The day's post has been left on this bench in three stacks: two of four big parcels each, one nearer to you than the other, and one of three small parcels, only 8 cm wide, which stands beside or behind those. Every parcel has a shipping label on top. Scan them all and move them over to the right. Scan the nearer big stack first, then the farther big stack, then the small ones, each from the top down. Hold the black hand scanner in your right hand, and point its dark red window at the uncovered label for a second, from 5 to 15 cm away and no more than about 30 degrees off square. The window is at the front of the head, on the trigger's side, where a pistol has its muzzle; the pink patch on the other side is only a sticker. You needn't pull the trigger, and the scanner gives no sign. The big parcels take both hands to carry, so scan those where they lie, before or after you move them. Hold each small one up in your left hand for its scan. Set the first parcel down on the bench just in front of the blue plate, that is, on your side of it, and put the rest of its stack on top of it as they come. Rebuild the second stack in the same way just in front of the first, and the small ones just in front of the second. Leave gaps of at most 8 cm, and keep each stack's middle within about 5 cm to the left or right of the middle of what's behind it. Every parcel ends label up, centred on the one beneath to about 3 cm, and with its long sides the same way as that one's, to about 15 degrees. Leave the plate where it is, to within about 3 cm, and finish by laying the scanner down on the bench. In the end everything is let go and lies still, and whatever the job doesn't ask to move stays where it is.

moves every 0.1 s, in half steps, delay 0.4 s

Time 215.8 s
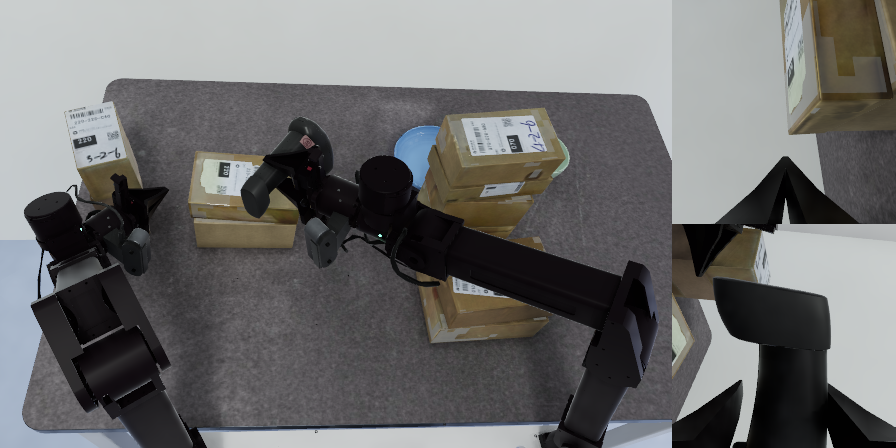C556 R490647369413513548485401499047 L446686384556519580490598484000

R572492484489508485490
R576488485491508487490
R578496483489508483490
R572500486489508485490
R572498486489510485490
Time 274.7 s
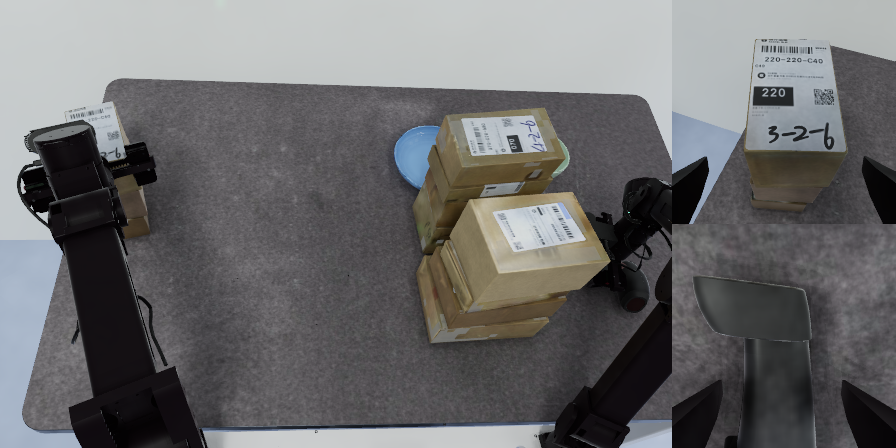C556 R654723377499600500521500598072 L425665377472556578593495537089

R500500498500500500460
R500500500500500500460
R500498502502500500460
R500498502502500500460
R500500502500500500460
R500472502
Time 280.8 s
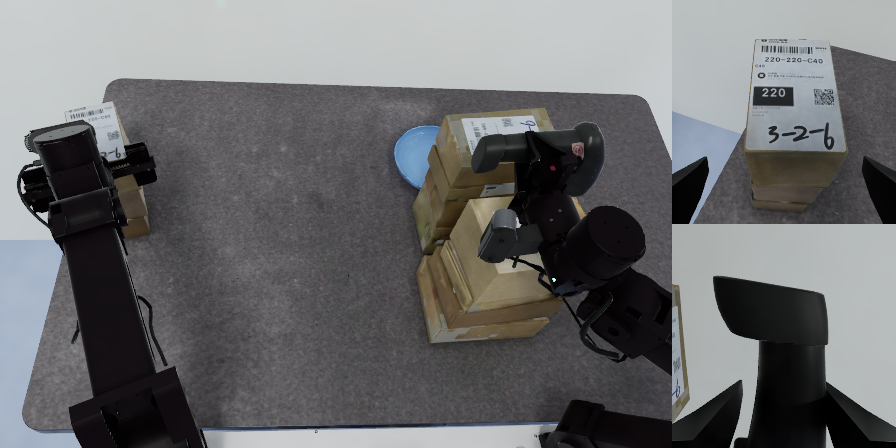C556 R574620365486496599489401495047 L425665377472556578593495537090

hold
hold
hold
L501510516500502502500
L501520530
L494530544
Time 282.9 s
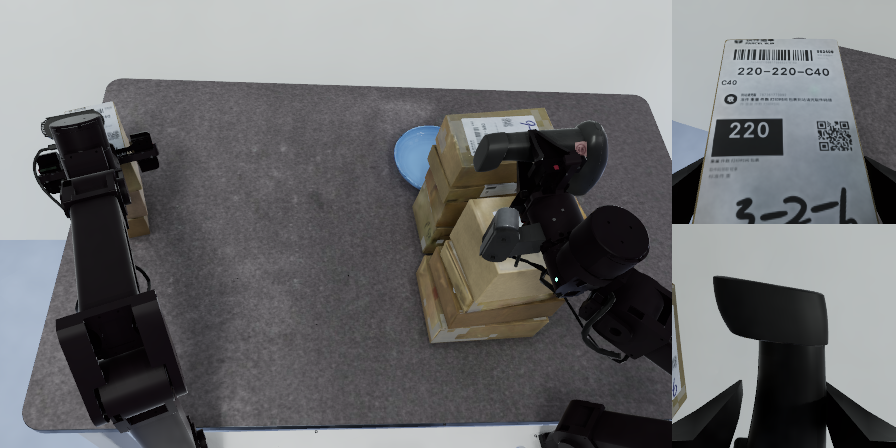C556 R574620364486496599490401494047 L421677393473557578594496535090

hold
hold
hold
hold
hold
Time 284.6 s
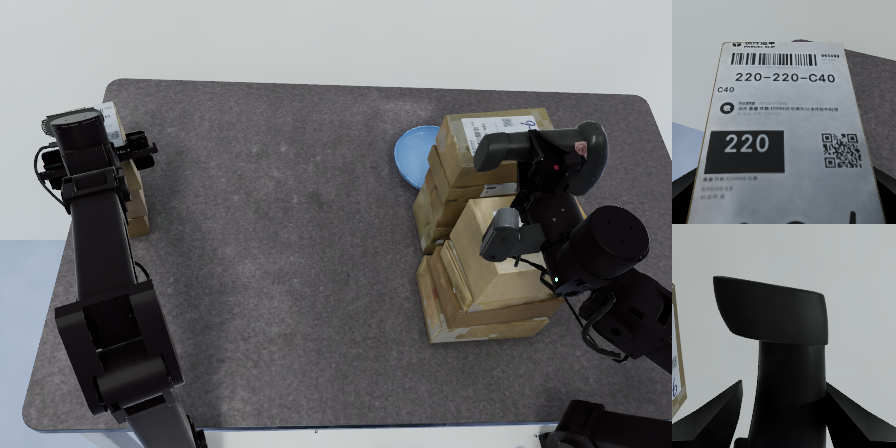C556 R574620364485496599490401494047 L420678395473557578593496536077

R451504486499464508490 L568464482504516502490
R461502488499470508490 L568476482502516500490
R463502491499470508490 L566486480502518500490
R461500488501470508490 L568490478502518502490
R459502488501470508490 L572492478504518502490
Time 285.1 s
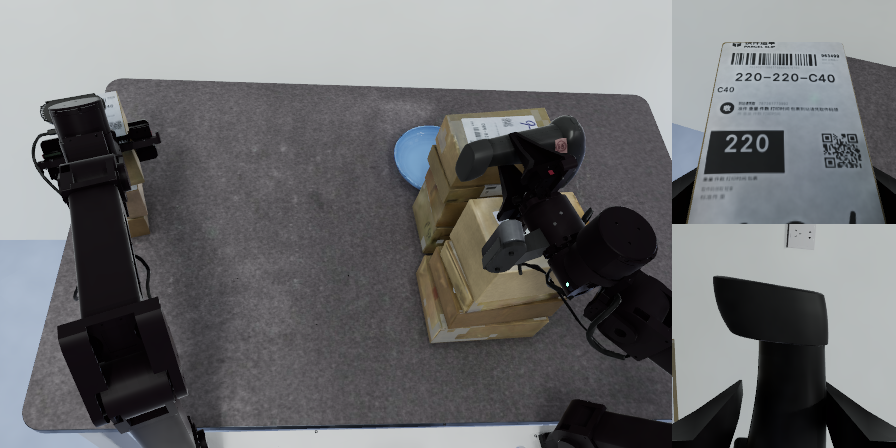C556 R567619362465494593495400492047 L423670393474557578594496534077

R459502488499470508490 L574492481504520500490
R459502488499470508490 L574494481504520500490
R461500486499470508490 L572492480506520501490
R461500486499470508490 L572496478504520500490
R459500486499468508490 L572494478506520501490
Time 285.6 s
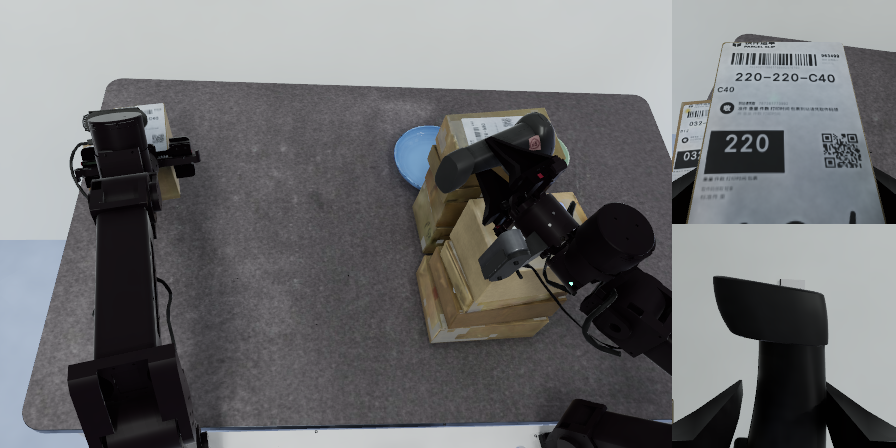C556 R559619360445492583502400492047 L441669388486558580598496520077

R461502486499470508490 L572496480506520501490
R461502486499470508490 L570496480506522501490
R461500488501470508490 L572494480506522501490
R463502489499470506490 L572494480506522501490
R465502487499470506490 L572494478506522501490
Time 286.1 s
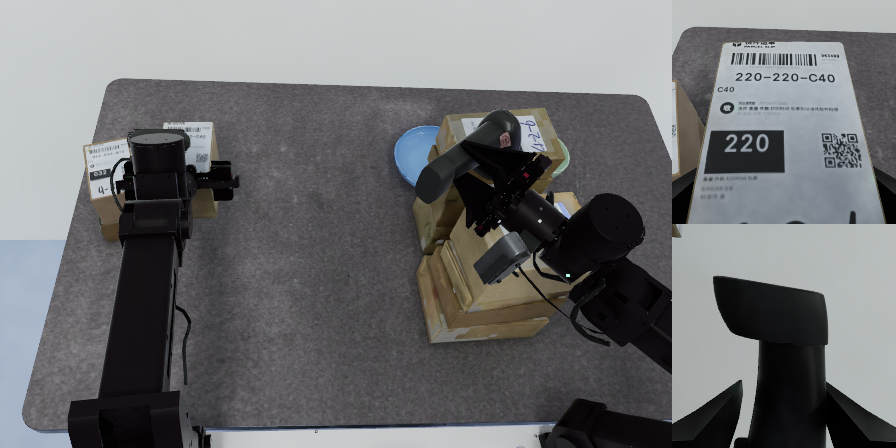C556 R549620357426490566509401494047 L460670381500558581600495503077

R463500487499468506490 L572496478506522501490
R465496487501470506490 L570496478506522499490
R465494487501470506490 L568496478506522499490
R465496487501470506490 L572496478504522498490
R467498489500470504490 L572494478504522498490
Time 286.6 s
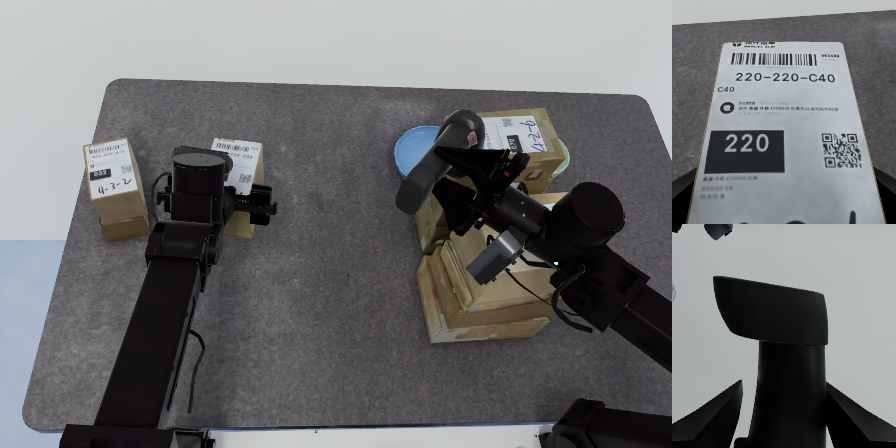C556 R541621355413487548514401498047 L477672375515558580599495485077

R469500489500470504490 L570496478504522498490
R469500489500472504490 L570496476506522499490
R471502491500474502490 L570496478506522497490
R473502492500474500490 L570494480504520496490
R474502494500476500490 L566492482504518496490
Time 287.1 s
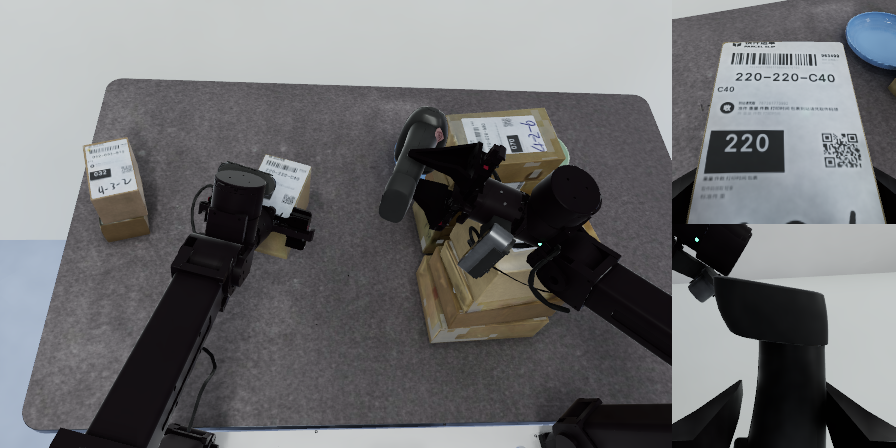C556 R532621353405484526517401501047 L495675369529559575594494467077

R478504494498480500490 L556492483504516496490
R484504495498484500490 L541490488506512497490
R486504497498488500490 L535490491504510496490
R488504499498490500490 L531490493504508496490
R490506499498490500490 L524488496504506496490
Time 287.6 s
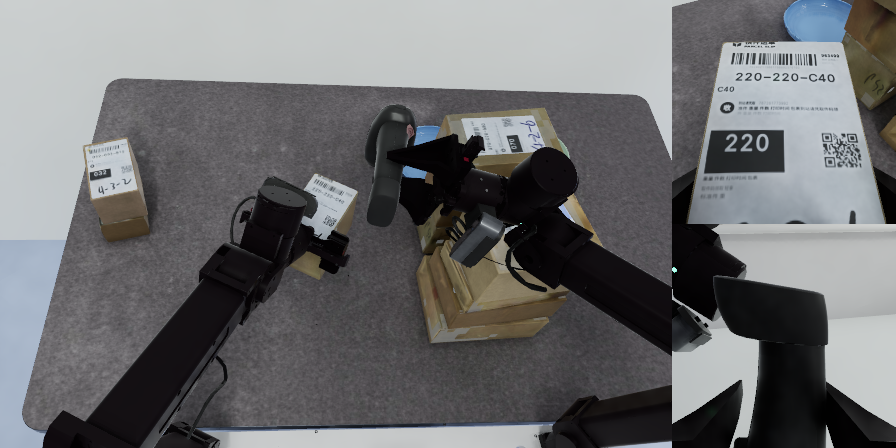C556 R526621351402482506518402503047 L511677362543559568587494451077

R490506499498492500490 L520484498506504497490
R492506501498494498490 L518486500506504497490
R492506501498494498490 L518484500506504497490
R492508501496494498490 L518484500504504496490
R492508501496494498490 L518484498504504496490
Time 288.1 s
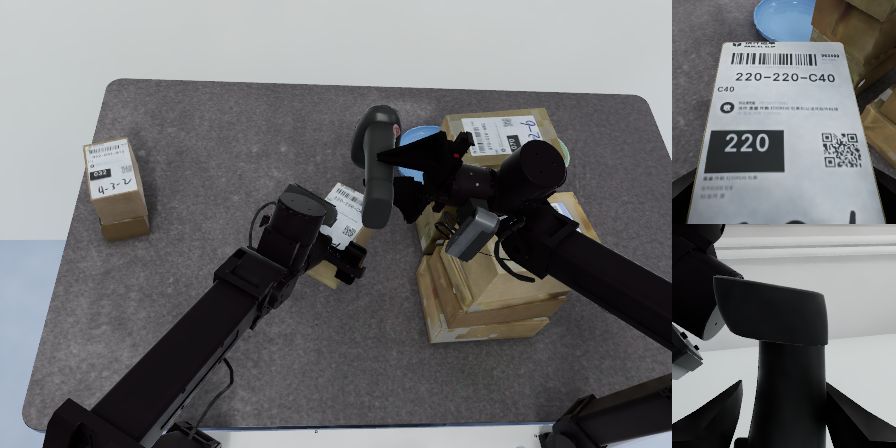C556 R523621351402482497518402505047 L518678359548559565583493445077

R494506501 L514484499505502494490
R496506502 L508486501504502496490
R498506502 L504486504504500496490
R498506502 L504486502504500496490
R498506502 L504484502506500497490
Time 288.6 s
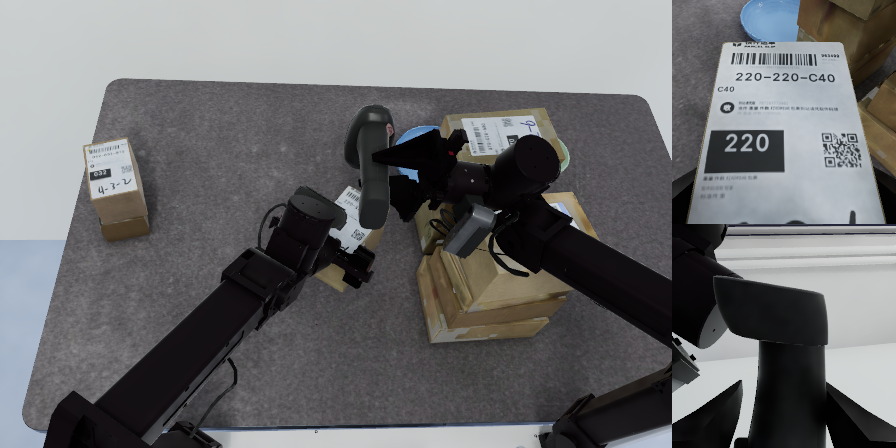C556 R522621350402482493517402505047 L522678358550559563581493442077

R498506502 L504484502506500497490
R498504502 L504488504
L502494502
hold
hold
hold
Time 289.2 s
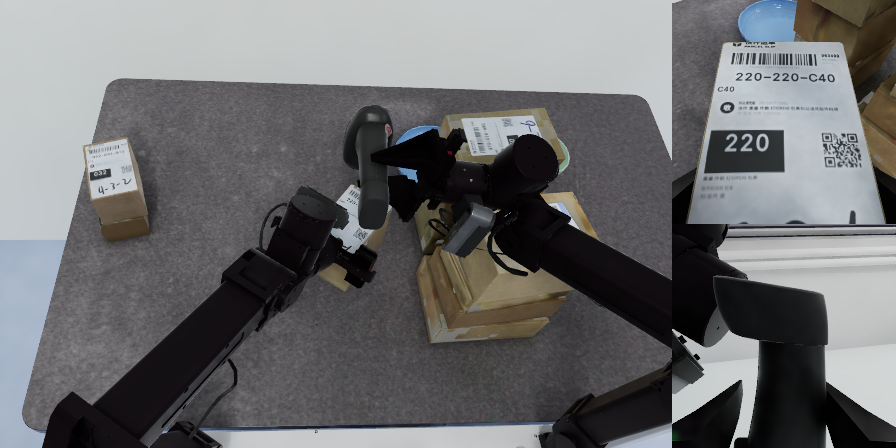C556 R521622351402483492517402506047 L522677358551558564581493442077

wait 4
L502508478500504498490
L504516456500508498490
L506522436500512498490
L510524429500514498490
L509520441500512500490
L513516441500514500490
L516516433498516500490
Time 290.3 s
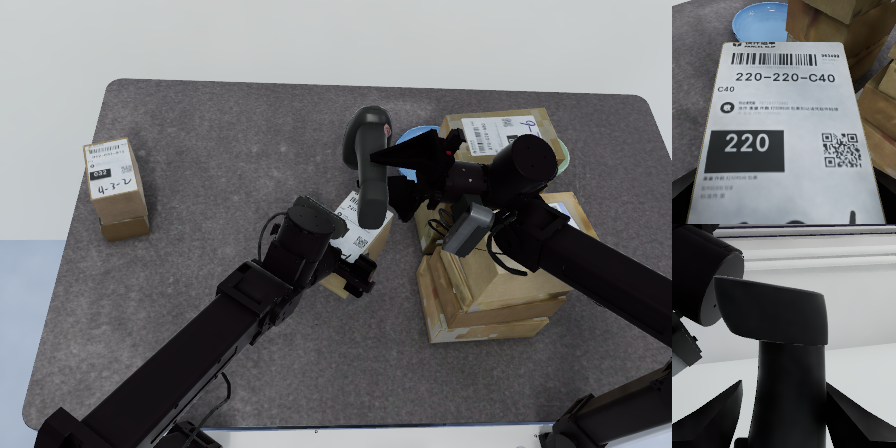C556 R521622351402483492517402506047 L523677353554556563579493439077

L517518427498518500490
L508516453498512502490
L514514455498514502490
L525512444498520502490
L534512429496524502490
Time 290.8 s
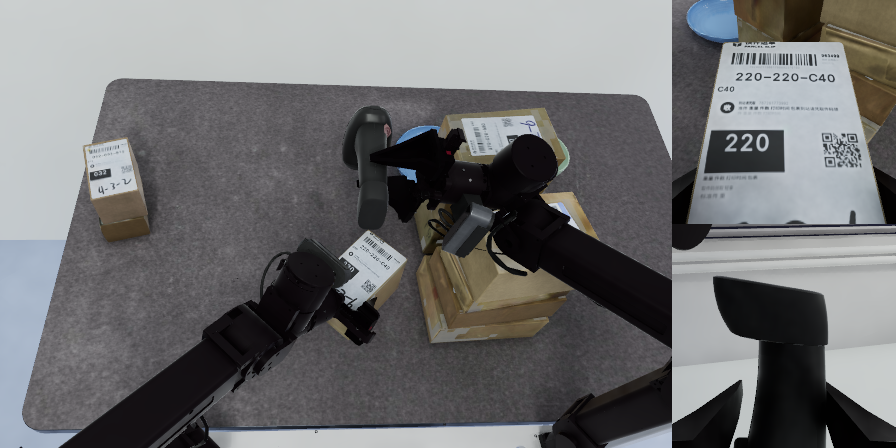C556 R521622351402483492517402506047 L527680337563554556570493429077

L520512454496516502490
L525510462498514504490
L540510457500518504490
L555506447500526504490
L535500469500516500490
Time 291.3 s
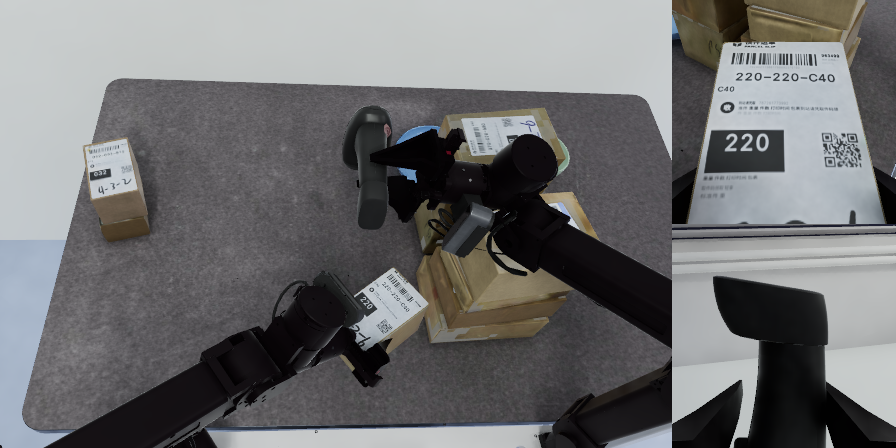C556 R521622351402483492517402506047 L533681323571554545558492419077

L540500481502512500490
L556504481504512502490
L570506476504516502490
L545500486502510500490
L545504496502506500490
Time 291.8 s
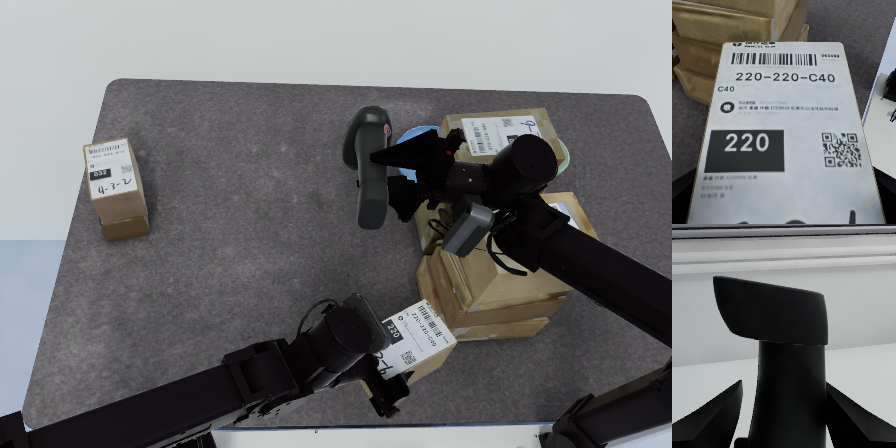C556 R521622351402483492517402506047 L542682314576556534546492411077

L558512499504506500490
L570516498504508500490
L570520504504508500490
L569522510506506501490
L565526510506504501490
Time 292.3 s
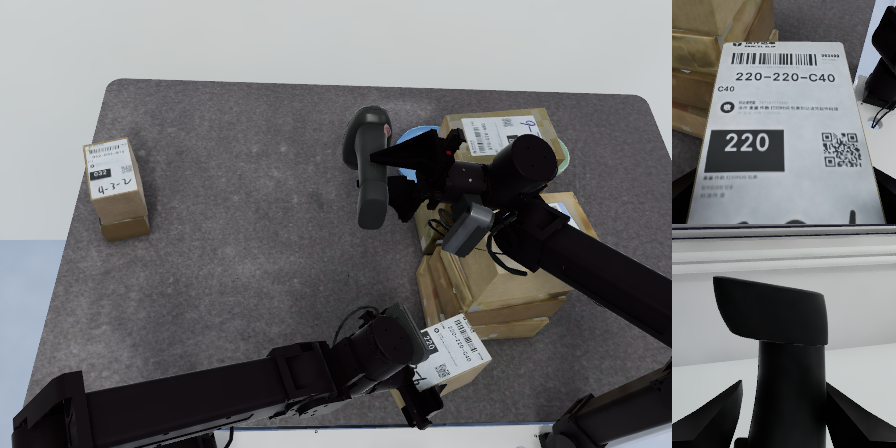C556 R521622351402483492517402506047 L555684310578556528538494408077

L561532512506504501490
L561538514504504500490
L561544515504504500490
L537526509
L526534504
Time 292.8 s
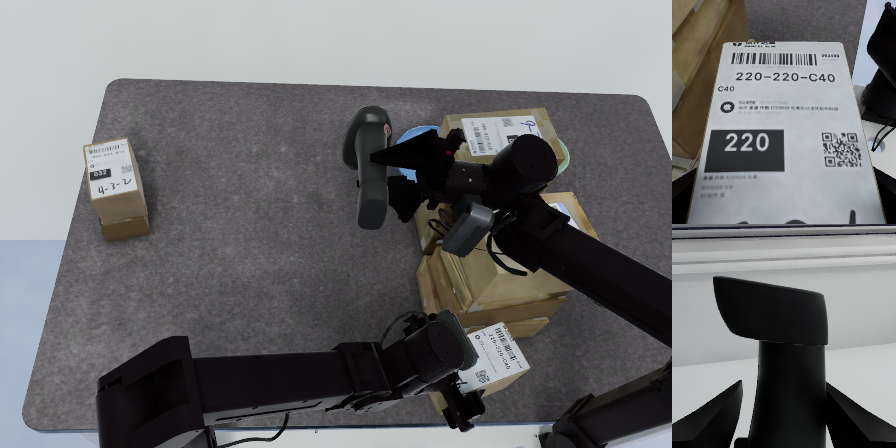C556 R521622351402483492517402506047 L570690311578557525533496406077

L528544504504502498490
L526554506
L520544506
L510534503
L502532500
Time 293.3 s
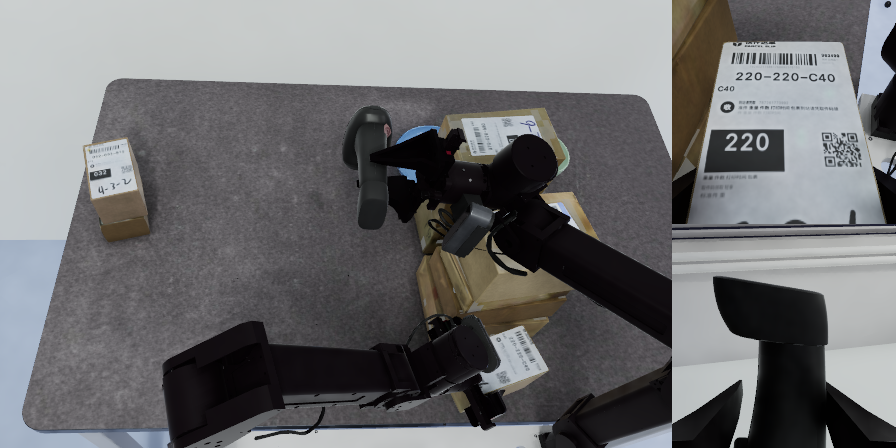C556 R521622351402483492517402506047 L583700314579556525532498405077

L498528500
L496528500
L496526500
L496524500
L496524500
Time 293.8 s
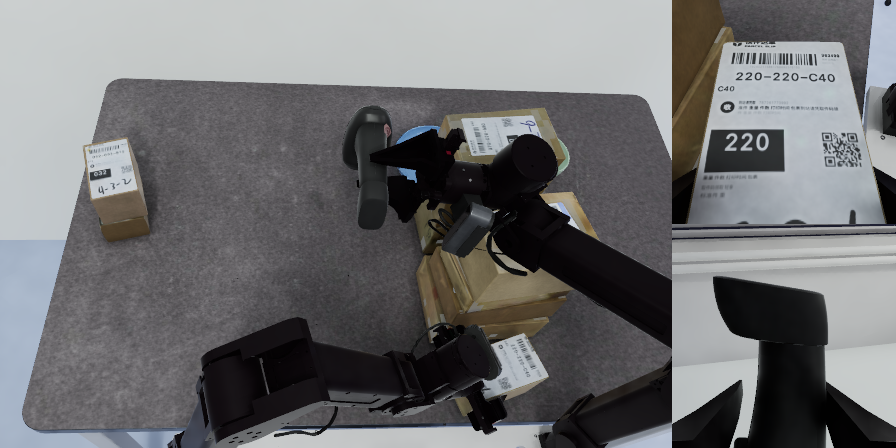C556 R521622351402483492517402506047 L586708314579555525531499405077

L496524500
L496522500
L496516500
L494514499
L492514499
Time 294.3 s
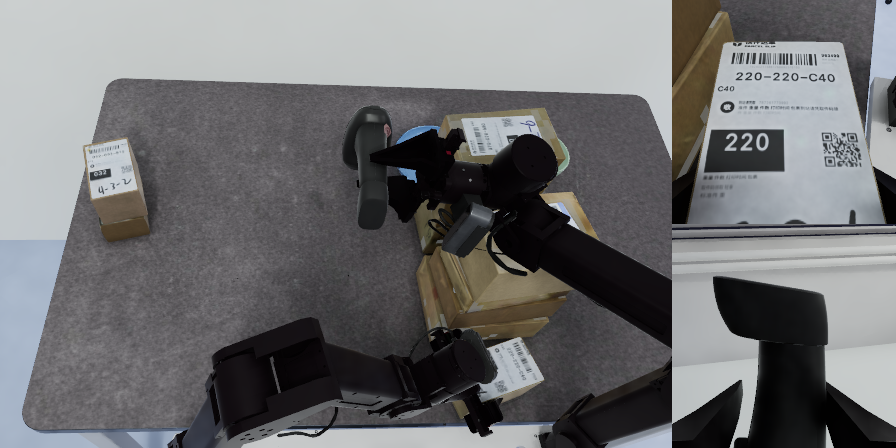C556 R521622351402483492517402506047 L587712314579555525531499405077

L492514499
L494514499
L494514499
L494514499
L494512499
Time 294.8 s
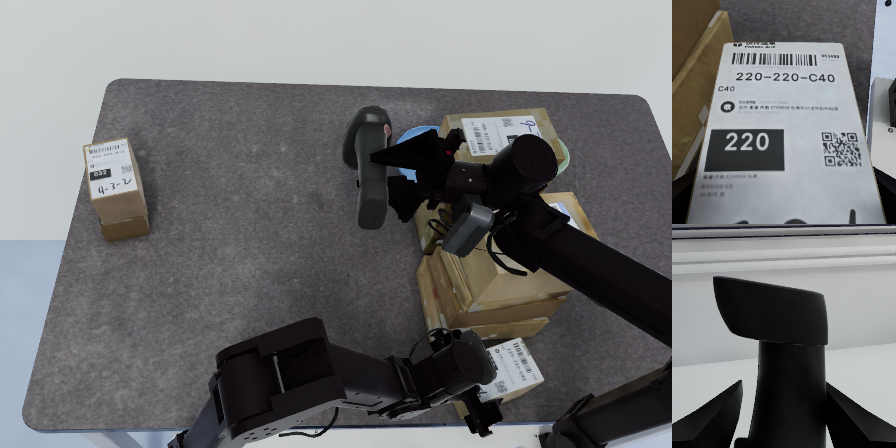C556 R521622351402483492517402506047 L587712314580555525531499405077

L494512499
L494512499
L494512499
L494510499
L494510499
L494510499
L494510499
L494508499
L494508499
L494508499
L494508499
L496508500
L496508500
L496506500
L496506500
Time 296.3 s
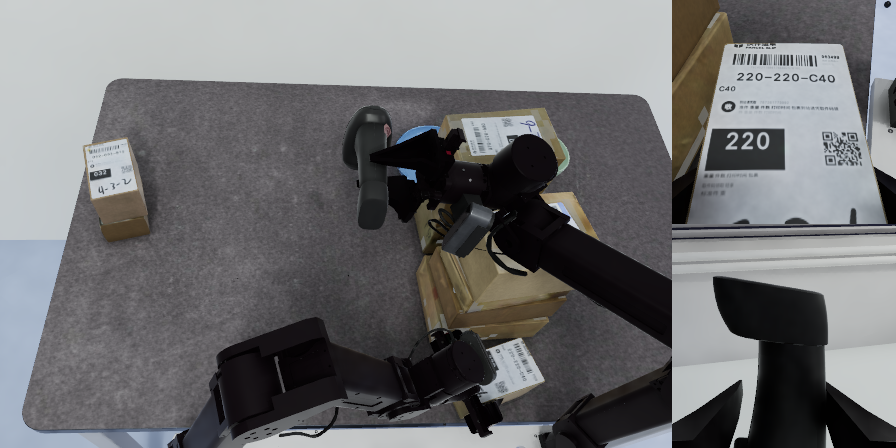C556 R521622351402483492517402506047 L587712314580554525531499405077

L496506500
L496506500
L496506500
L496506500
L496506500500500502514
L496506500500500502514
L498504500500500502511
L532450503500502478500
L538442505502502474500
L526460502502500482500
L514480501499500490500
L498474496499500494500
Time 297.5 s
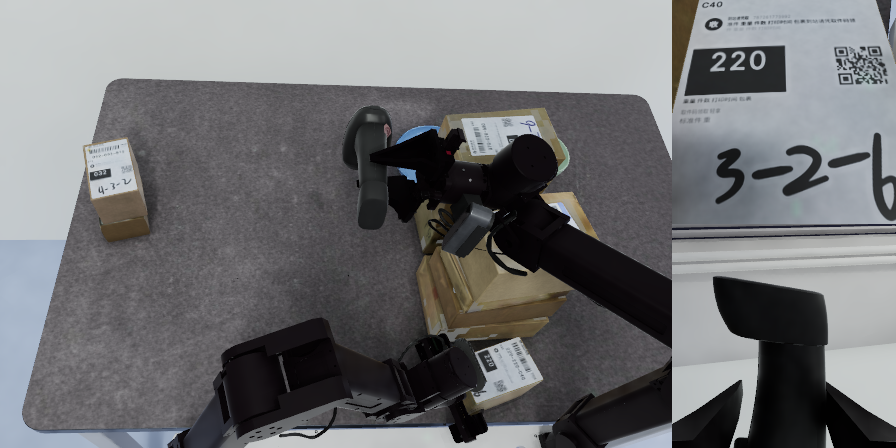C556 R521622351402483492517402506047 L581722314572565525531502405089

L485466493
L473466490
L469472487
L469472487
L469470489
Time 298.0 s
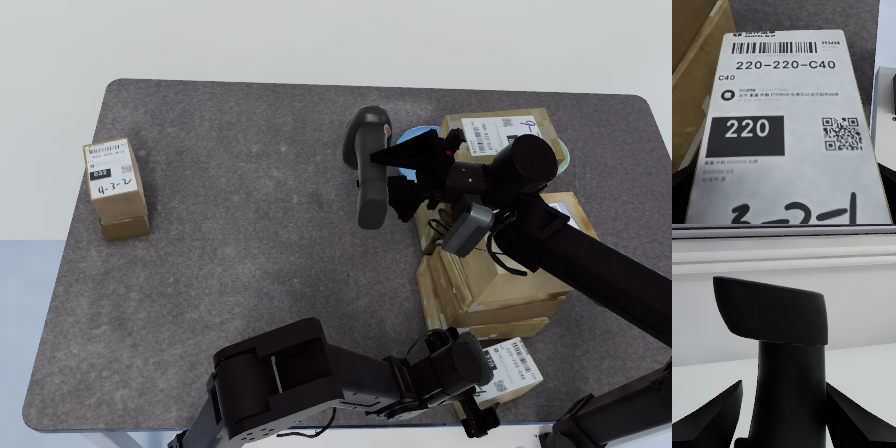C556 R521622351402483492517402506047 L585714314578557526531500405089

L467468489
L465468487
L459472514498492502500
L454478540496484502500
L466490539498484504500
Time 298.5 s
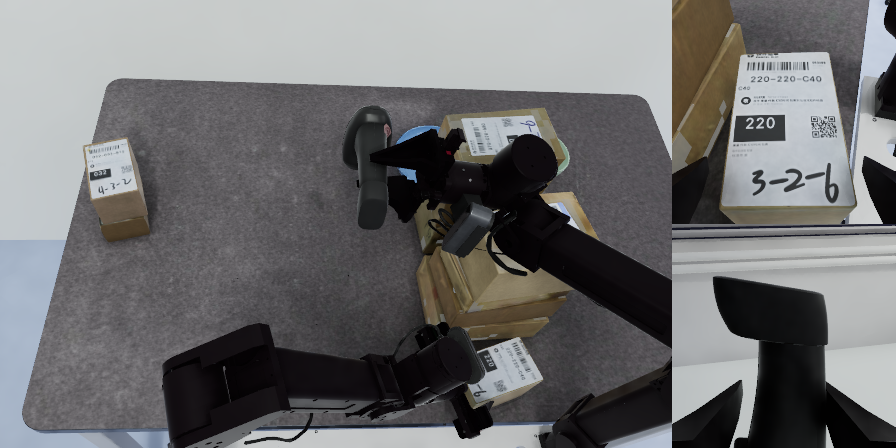C556 R521622351402483492517402506047 L578703312579555526531500405089

L464496539498484502500
L456496548496480502500
L448492562496476500500
L464496541498484502500
L461500537498484502500
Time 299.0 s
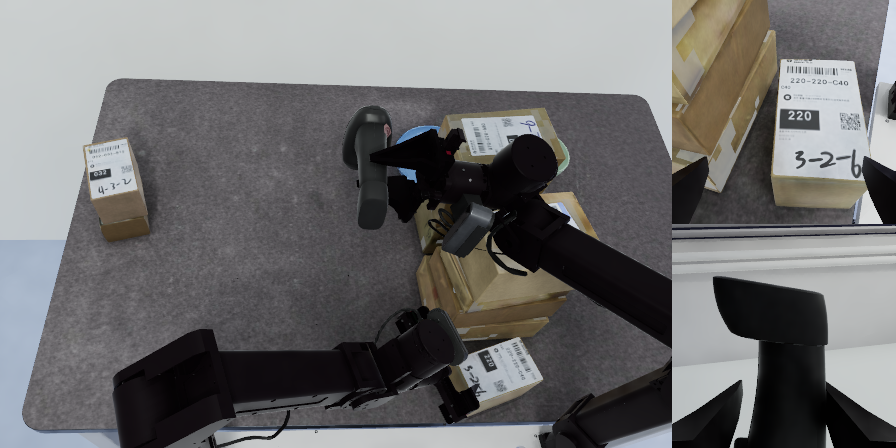C556 R521622351402483492517402506047 L570697317577556531538499408089

L450498544498482500500
L441496553498478500500
L459500534498484500500
L457502532498484500500
L446500537498480500500
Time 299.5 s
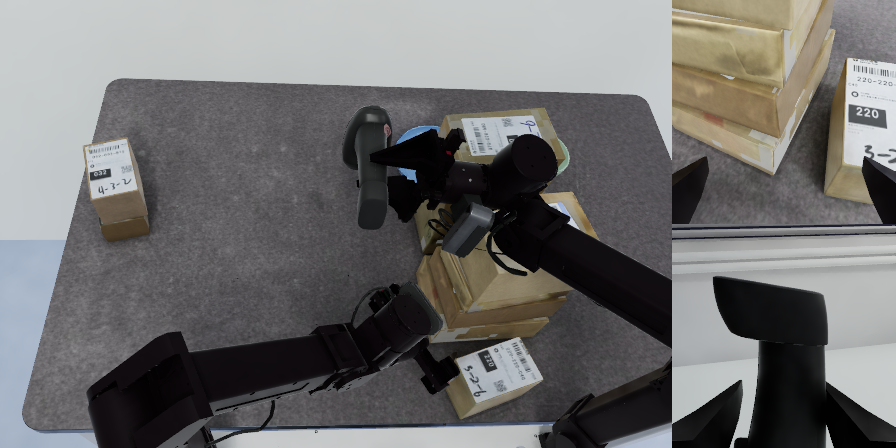C556 R521622351402483492517402506047 L560695329572556541552497414089

L436496544498478500500
L455500532500484500500
L453502528500484502500
L443500533500482500500
L432496540498478500500
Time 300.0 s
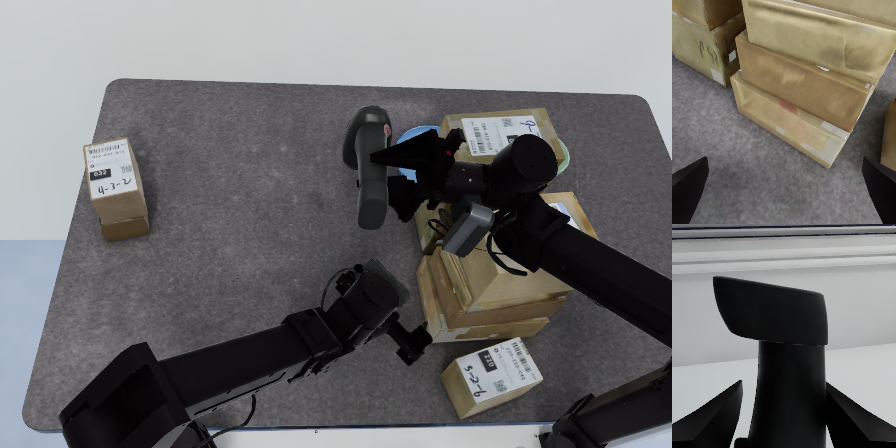C556 R521622351402483492517402506047 L549694338566556550563495423089

L452500526498484500500
L452500522498484500500
L439500527500480500500
L429498532500476500500
L450500522500484500500
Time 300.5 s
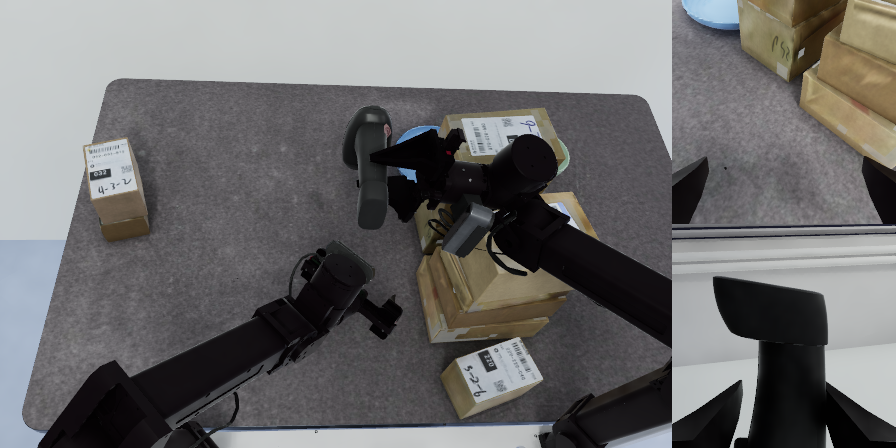C556 R521622351402483492517402506047 L535693347557556560575495434089

L450500520500484502500
L438500523500480502500
L427498528500476500500
L448500519500484500500
L448500517498484500500
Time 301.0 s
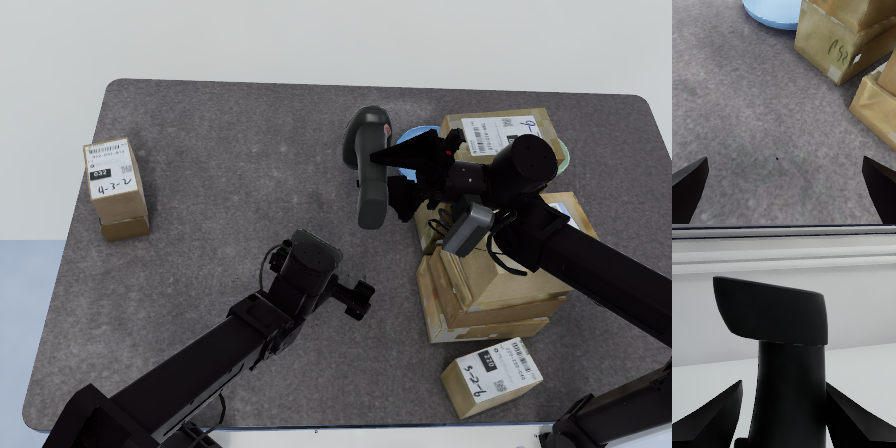C556 R521622351402483492517402506047 L522692354548555568584494446089

L438498521500480502500
L428498522500478502500
L449498513500484502500
L449500513500484502500
L436498516500480502500
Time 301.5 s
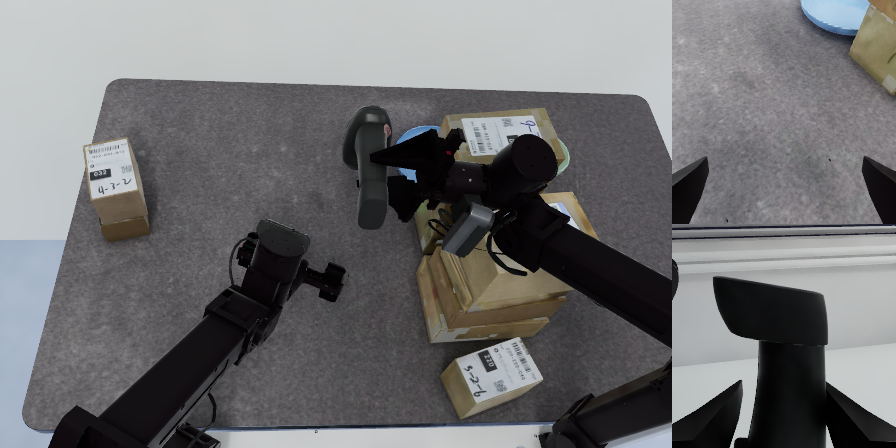C556 R521622351402483492517402506047 L508692359537556575591494460089

L424496519500478502500
L449496513500484502500
L449494513502486502500
L436494516502482500500
L424490519502478502500
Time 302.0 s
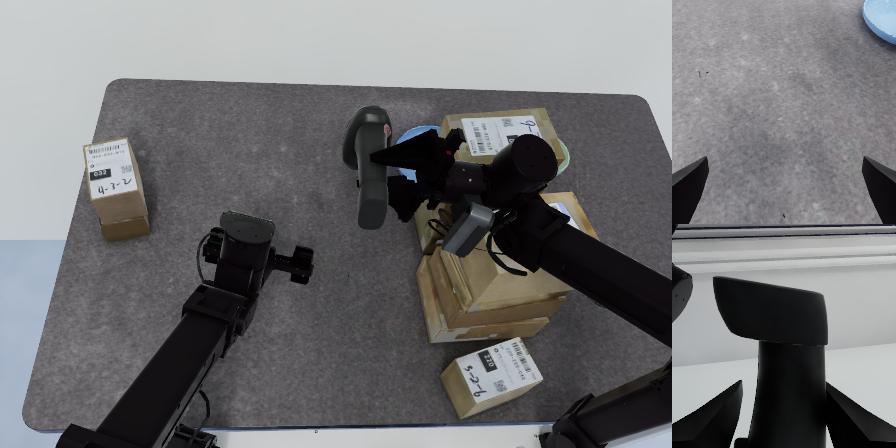C556 R521622351402483492517402506047 L491692365522556580597494478089

L449490513502484502500
L449492513502486502500
L436494514500482502500
L424490517502478502500
L449492511502486502500
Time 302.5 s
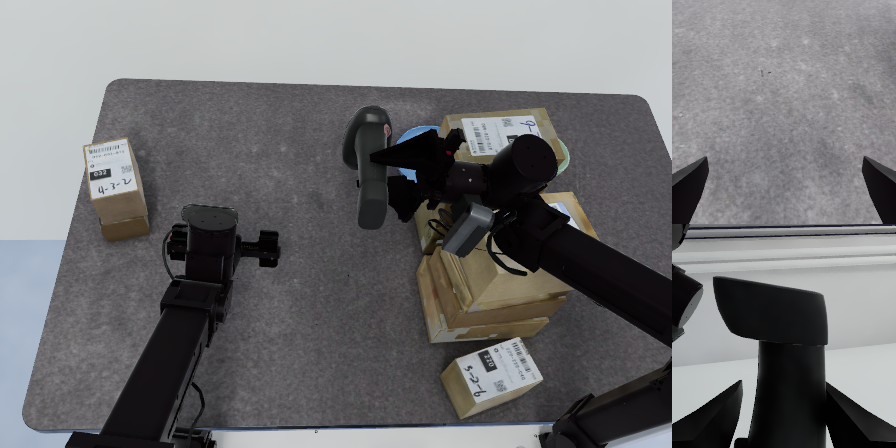C556 R521622351402483492517402506047 L476691368508556582600494494089

L447492511502486502500
L434490514502484502500
L424488515502482502500
L449490511502488502500
L449490509502488502500
